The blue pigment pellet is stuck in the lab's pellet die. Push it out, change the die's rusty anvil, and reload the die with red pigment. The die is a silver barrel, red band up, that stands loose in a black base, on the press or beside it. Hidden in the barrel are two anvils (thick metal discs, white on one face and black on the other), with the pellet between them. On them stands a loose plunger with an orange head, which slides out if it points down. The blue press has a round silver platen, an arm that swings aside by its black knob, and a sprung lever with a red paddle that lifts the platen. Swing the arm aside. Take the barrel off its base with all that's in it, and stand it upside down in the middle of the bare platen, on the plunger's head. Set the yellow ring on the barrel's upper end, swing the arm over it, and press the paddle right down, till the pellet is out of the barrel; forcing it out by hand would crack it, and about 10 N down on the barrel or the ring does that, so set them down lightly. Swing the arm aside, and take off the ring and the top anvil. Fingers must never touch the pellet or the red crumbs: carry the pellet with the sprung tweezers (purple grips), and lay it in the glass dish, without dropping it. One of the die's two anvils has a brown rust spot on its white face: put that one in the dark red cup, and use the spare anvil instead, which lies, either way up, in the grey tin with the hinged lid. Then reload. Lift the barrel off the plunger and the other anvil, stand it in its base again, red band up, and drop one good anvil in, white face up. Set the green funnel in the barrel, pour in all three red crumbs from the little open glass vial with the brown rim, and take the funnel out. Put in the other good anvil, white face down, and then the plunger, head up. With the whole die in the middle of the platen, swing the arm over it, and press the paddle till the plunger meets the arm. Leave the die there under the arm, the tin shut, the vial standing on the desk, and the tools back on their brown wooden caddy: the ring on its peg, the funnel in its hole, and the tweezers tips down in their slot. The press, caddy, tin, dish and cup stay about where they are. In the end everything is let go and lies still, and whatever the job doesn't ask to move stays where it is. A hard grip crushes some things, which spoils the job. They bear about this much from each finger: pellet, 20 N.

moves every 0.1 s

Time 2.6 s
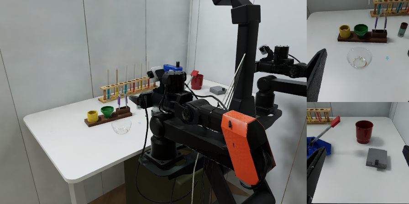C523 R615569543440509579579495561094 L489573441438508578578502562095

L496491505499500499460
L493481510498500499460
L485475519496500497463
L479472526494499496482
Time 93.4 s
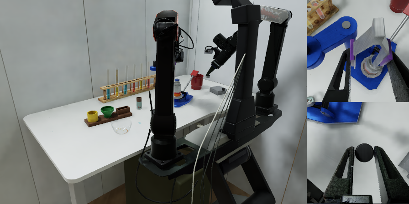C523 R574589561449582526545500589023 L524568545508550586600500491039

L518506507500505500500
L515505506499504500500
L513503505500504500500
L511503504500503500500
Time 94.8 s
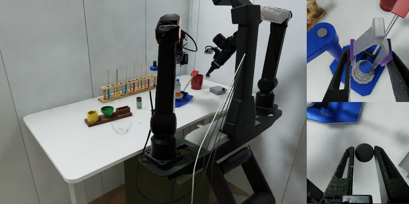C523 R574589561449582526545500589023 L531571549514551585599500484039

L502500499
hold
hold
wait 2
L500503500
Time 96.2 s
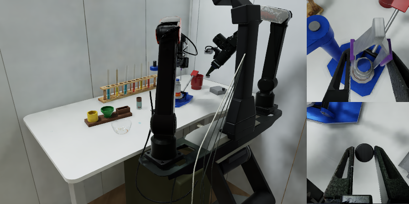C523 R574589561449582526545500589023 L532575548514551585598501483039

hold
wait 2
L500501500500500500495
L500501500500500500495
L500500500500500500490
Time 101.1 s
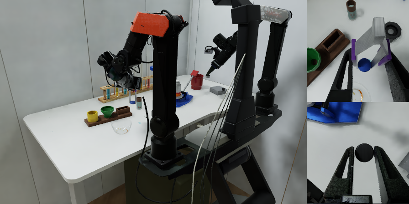C523 R574589561449582526545500589023 L477582482518553583597502477035

L482513479499495498500
L482514476
L480517474499495497500
L485513482499495496500
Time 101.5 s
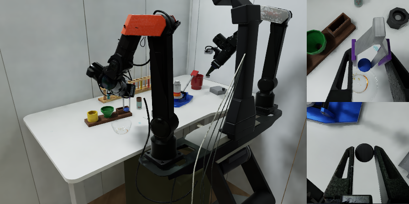C523 R574589561449582526545500589023 L471587474517552583598502479035

L488511486500496498500
L491511488
L492512488500497498500
L494511490500498497500
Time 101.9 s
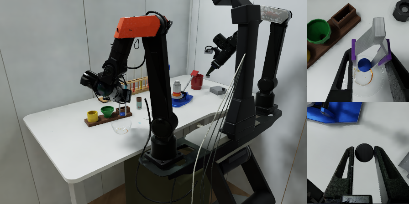C523 R574589561449582526545500589023 L468590470515551584598503481035

L495509491500498497500
L496508493499498498500
L497505496
L498505497
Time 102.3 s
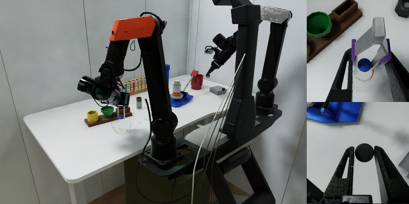C523 R574589561449582526545500589023 L466593468514551585598502482035

L498506496
L498508496
L499507497
L500504498
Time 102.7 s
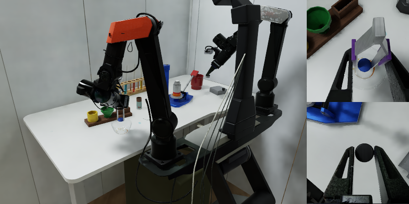C523 R574589561449582526545500589023 L466595467515552584598501482035

hold
hold
hold
L501503499501499499500
L502506499
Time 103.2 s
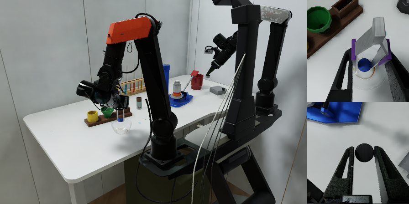C523 R574589561449582526545500589023 L466595467514551585598502483035

L502510499
L502512499
L502515499
L503516500
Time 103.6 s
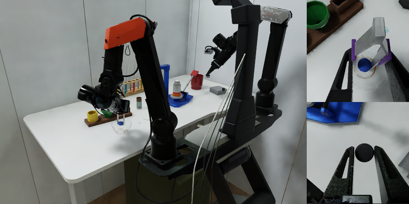C523 R574589561449582526545500589023 L466600467513551585599502483035

L503511500
L502510500
L500509500
L501510500
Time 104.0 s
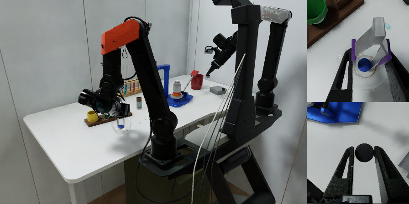C523 R574589561449582526545500589023 L466603467513551585599502484035

L502510500
L502509500
L502509500
L501508501
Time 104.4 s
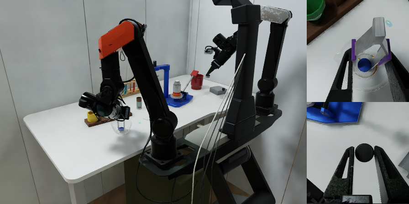C523 R574589561449582526545500589023 L466606467513551585599502484035

L501505500
L501502500
hold
hold
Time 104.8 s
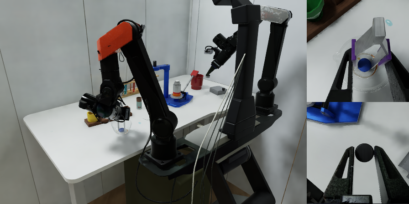C523 R574589561449582526545500589023 L466607467514551585599501484035

L501500500500501500514
L501500500
L500500500500500499495
L500501500500500500490
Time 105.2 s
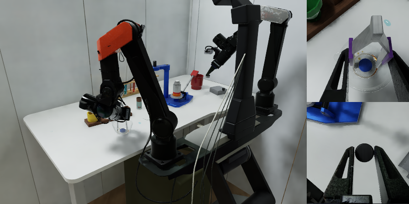C523 R574589561449582526545500589023 L467607467514551585599501483041

L500501500500500500493
hold
hold
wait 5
L499496500
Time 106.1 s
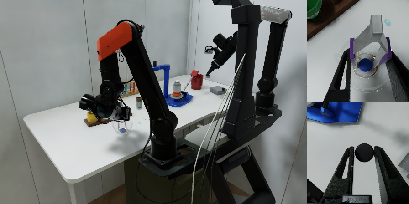C523 R574589561449582526545500589023 L467607467515551585599500483038

L499492500
L498484500
L498477500
L497471502500499503500
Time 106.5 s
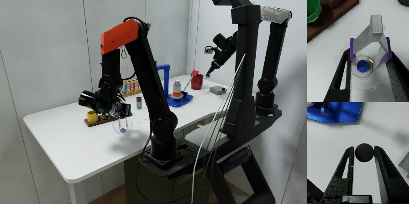C523 R574589561449582526545500589023 L468602467516551584598497483037

L498468503500498503500
L497471508499496503500
L497476511499494502500
L497482518499494504500
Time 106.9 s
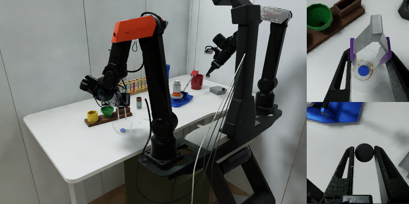C523 R574589561449582526545500589023 L466594469510553584599496490037

L497486522499492504500
L500490528500491503500
L501493532500490502500
L503496536500489502500
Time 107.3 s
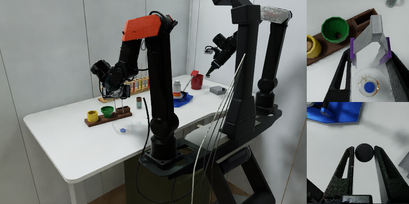C523 R574589561449582526545500589023 L462590480490555583599499512037

L503498539500488502500
L507499527500495501500
L508501528500495500500
L501500533501487500500
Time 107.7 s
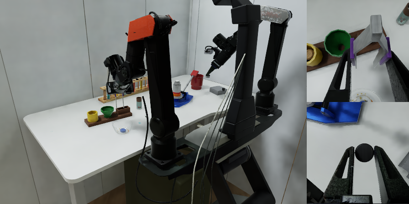C523 R574589561449582526545500589023 L461590489478556580596500527037

L504499530502493501500
L506503527501494501500
L502505525501490500500
L504505526502492500500
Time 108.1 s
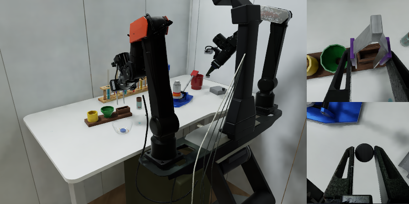C523 R574589561449582526545500589023 L461590500463553576590501544037

L505505516501496500500
L504507512500497500500
L501507511501495500500
L502506512501495501500
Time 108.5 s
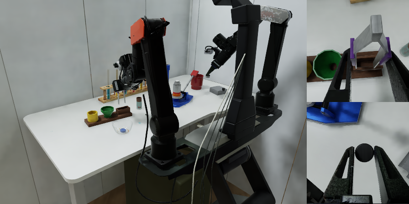C523 R574589561449582526545500589023 L461592505456551574586501550037

L502508509500496500500
L502506508501498500500
L501506505501498500500
L501507503
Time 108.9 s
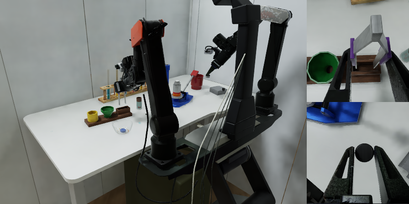C523 R574589561449582526545500589023 L461594507454550573585501553037

L502509501499499499500
L501507500
L501504500
hold
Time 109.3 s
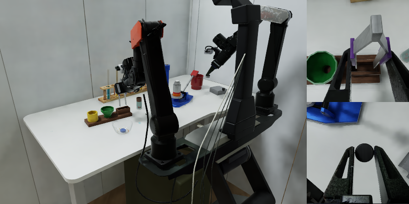C523 R574589561449582526545500589023 L461595508453551572584500554037

hold
hold
L500503499500499501500
L501505499500499502500
L502511498
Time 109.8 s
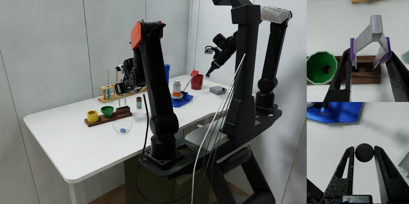C523 R574589561449582526545500589023 L461596508452549572584501555037

L502514498499501502500
L501518498
L501520498
L501516498
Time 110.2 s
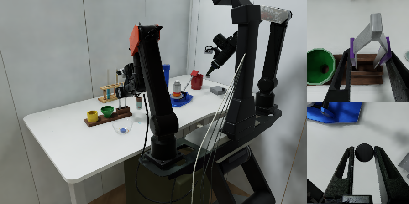C523 R574589561449582526545500589023 L462601508451548573584502555037

L500514498
L500511499
L500511499
L500510499
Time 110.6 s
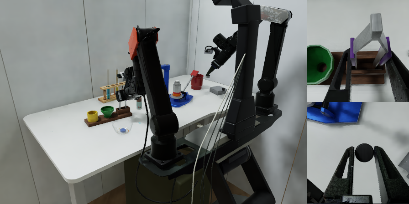C523 R574589561449582526545500589023 L462604508451548573584502555037

L499510498
L498509498
L498509498499499500500
L500507498
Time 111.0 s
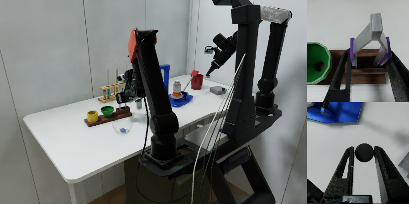C523 R574589561449582526545500589023 L462606508451549573584503554037

L500504499
hold
hold
hold
L499500499499500500520
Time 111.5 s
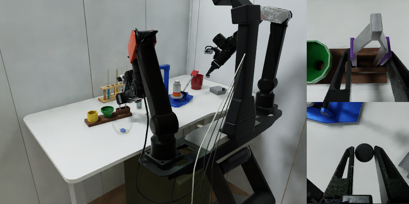C523 R574589561449582526545500589023 L462607507451549572584503555042

L499500499500500500520
L500500500500500500511
hold
hold
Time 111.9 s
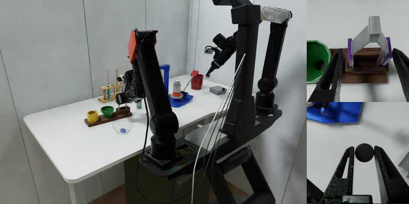C523 R574589561449582526545500589023 L462607507451549572584503555057

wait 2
L505495494
L509490489
L517484485501502500500
L523481484501503499500
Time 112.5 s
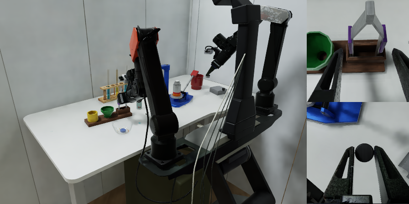C523 R574589561449582526545500589023 L465605503452550572584503554057

L531483493501506499506
L536483504501510500506
L531488507501509500500
L530491512501509500500
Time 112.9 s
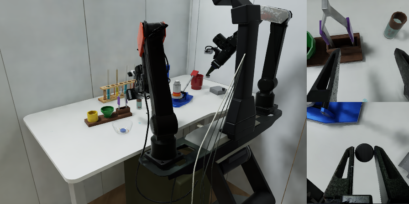C523 R574589561449582526545500589023 L476601503459550576589502546062

L532493518501510500500
L535494522501511500500
L522495516502507500500
L523497516501507500500
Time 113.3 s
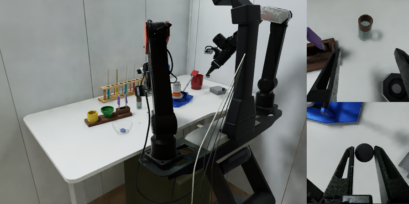C523 R574589561449582526545500589023 L487599509469550581594502535062

L528499519500508500500
L535499523499510500500
L523501515499507500500
L523500515500507499500
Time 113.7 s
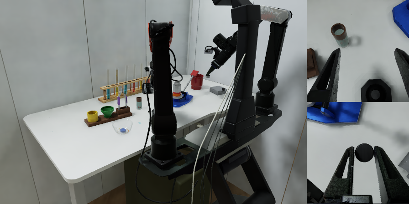C523 R574589561449582526545500589023 L496598516477550583597502526062

L528500519500509499500
L534499523500511499500
L523500515500507500500
L523501514500506500500
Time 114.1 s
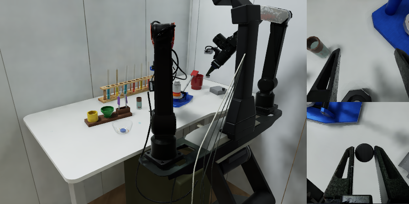C523 R574589561449582526545500589023 L506598522486550585599501516062

L529501518500508500500
L535500522500510500500
L523501514500507500500
L522501514500507500500
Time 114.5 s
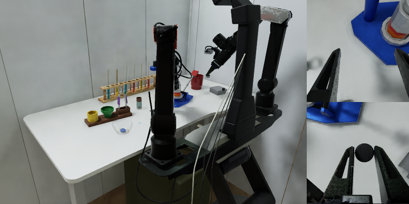C523 R574589561449582526545500589023 L515597529494550587600500507062

L524501515500507500500
L526500516500507500500
L523502513499506500500
L516502509500505500500
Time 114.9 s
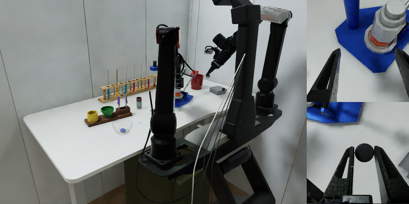C523 R574589561449582526545500589023 L523597534501550587600500499062

L513501508500504500500
L511501507500503500500
L511500506500503500500
L509501505
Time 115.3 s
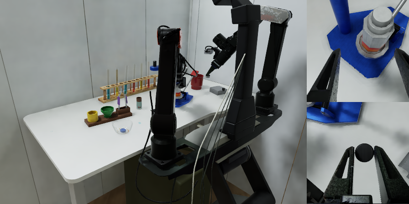C523 R574589561449582526545500589023 L527597536504550587600500496062

L509501505500503500500
L509500505
L508501504500502500500
L507501503
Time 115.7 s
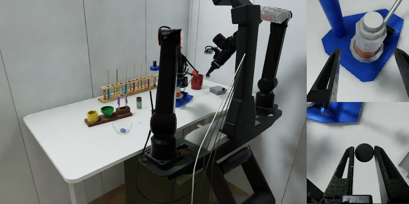C523 R574589561449582526545500589023 L529597538506549587600500493062

L504501502
L503501501
hold
hold
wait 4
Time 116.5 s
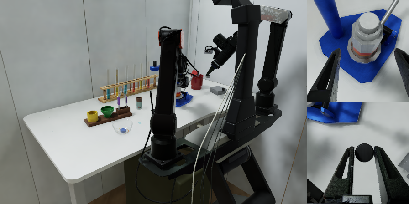C523 R574589561449582526545500589023 L530597538507549587600500492062

hold
L499503505
L498506510
L499510516499501501500
L501513517
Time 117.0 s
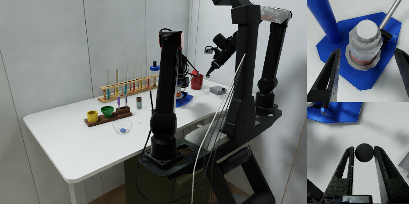C523 R574589561449582526545500589023 L531598543508549587600500491062

L499510512
L499510510
L499509511
L499507509
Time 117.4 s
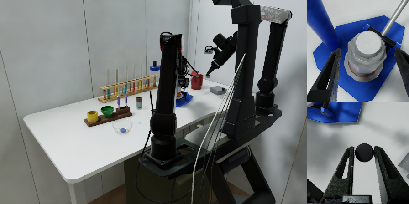C523 R574589561449582526545500589023 L532601547508549587600500491062

L499506506
L498505505
L498503504
L498502501
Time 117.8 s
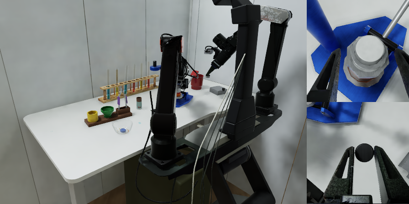C523 R574589561449582526545500589023 L532602549508550586600500491062

L498501500500500500467
L498500500500500500467
L498500500500500500480
L499500500500500500488
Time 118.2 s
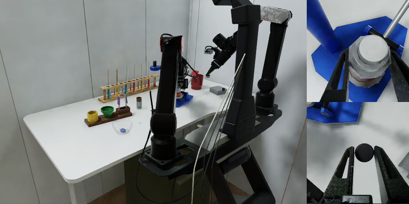C523 R574589561449582526545500589023 L532603549508550586600500491042

L499500500500500500488
L499500500500500500488
L499496500
L499492500
L500492500
L502490500
L502491501
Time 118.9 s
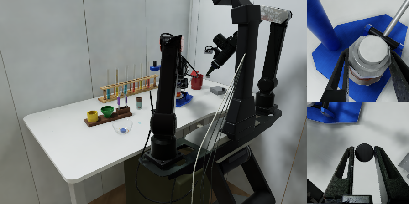C523 R574589561449582526545500589023 L531602548508552585600501491042

L501491501
L501492502
L501492502
L501492502
